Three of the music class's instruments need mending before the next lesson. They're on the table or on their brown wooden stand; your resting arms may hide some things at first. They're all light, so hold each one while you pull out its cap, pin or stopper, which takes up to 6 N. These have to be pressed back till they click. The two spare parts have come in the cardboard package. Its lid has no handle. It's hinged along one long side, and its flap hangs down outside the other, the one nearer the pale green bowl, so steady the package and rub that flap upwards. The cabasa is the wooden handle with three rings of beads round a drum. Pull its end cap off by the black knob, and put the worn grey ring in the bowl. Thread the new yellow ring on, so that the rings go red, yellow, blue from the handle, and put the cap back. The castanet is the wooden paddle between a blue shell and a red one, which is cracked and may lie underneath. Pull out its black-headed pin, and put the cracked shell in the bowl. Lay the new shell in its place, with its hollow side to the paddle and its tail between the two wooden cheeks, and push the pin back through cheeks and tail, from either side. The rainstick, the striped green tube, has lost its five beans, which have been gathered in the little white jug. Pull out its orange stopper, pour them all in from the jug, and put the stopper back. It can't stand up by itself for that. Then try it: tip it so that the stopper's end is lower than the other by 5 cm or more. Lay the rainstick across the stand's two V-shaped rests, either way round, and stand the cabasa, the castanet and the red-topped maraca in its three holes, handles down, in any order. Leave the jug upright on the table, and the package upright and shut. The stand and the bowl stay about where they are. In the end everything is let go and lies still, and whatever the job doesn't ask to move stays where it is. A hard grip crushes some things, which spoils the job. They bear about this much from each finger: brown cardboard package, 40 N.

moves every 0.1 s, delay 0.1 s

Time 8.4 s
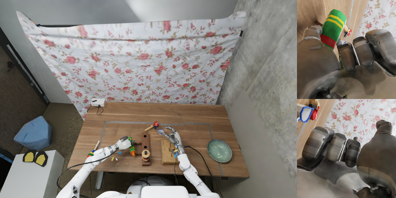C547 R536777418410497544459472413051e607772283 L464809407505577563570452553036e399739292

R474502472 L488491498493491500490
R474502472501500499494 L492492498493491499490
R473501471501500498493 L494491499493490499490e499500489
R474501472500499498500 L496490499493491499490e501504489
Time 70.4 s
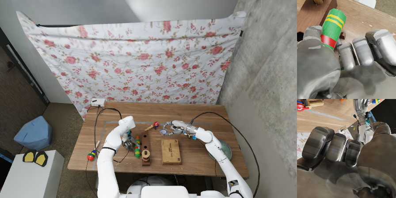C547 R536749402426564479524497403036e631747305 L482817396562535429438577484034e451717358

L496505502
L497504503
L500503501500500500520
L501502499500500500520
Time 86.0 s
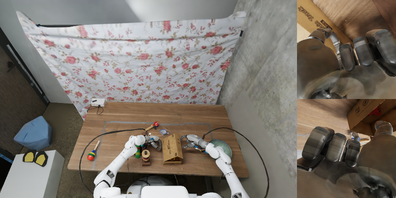C547 R575802405449586497503498400048e631752288 L530819399537579451520545587000e437763321

R473460500502499491500
R472462499501499490500
R467465499501499489500
R463466500502498488500
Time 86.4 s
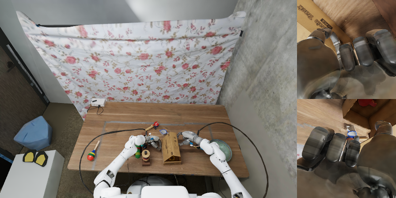C547 R565790405461592497501498400048e633749290 L530819399537579451520545587000e437763321

R462472500502498490500
R465478500502498492500
R471484500501498493500
R481489500501498496500
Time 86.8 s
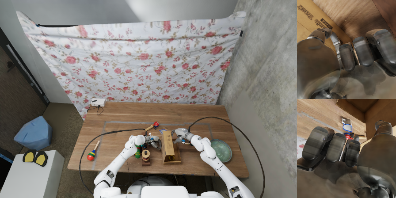C547 R553782405475597498502498400048e632748299 L530819399537579451520545587000e437763321

R484491501501499497500
R485494502501500497500
R483493501501499497500
R486494500
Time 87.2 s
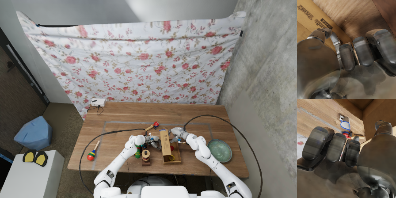C547 R548779405480598498502499400048e630748305 L530819399537579451520545587000e437763321

R488495501501499498500
R489495501
R489495501500500498500
R490495501
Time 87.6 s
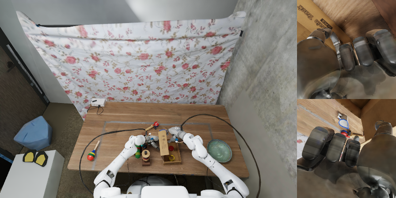C547 R544778404484599499502499400048e629749309 L530819400537579451520545587000e437763321

R490495501501499499500
R494497501
R497498500
R498498500
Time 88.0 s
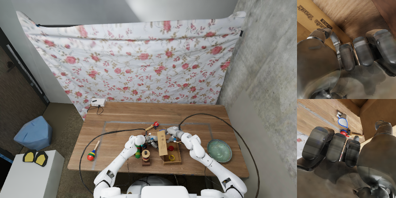C547 R542778404485599499503499400048e627749311 L530819400537579451520545587000e437763321

R498498501
hold
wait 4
R509482501500499500500 L489486499500498500500
R518464501500497500500 L477472498500497500500
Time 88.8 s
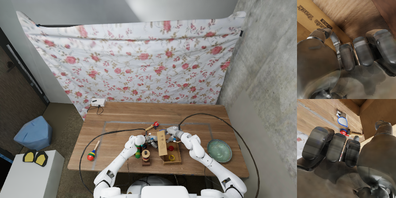C547 R542777404485599498504499400048e627749312 L529818399537578451520545587000e436762321

R517469505 L475466506502496497514
R509485505 L479468513503496495509
L485478512503497495506
L486478513504498493509
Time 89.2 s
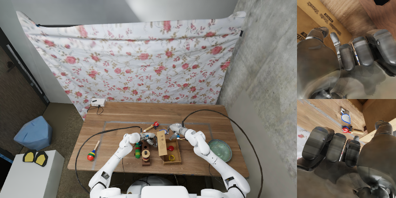C547 R546768405485599499505500400048e630745312 L521806402543578454518542589008e430761318

L485475513505498491509
L482474516506497491505
L477477507506496491519
L473478496505497490519
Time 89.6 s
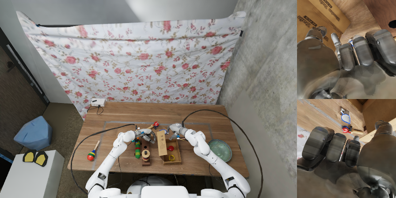C547 R546768405485599499505500400048e630745312 L516795407554575461520533592019e426760315

L472481491505497491510
L469487488504497493520
L467493483504498493519
L466497482503498494510
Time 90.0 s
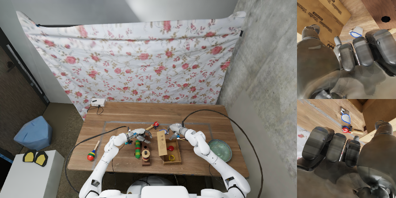C547 R546768405485599499505500400048e630745312 L506787403564570469521524595045e419760304

L466502480503498494500
L467504479504498493500
L467508479503497493500
L470512475503497492516
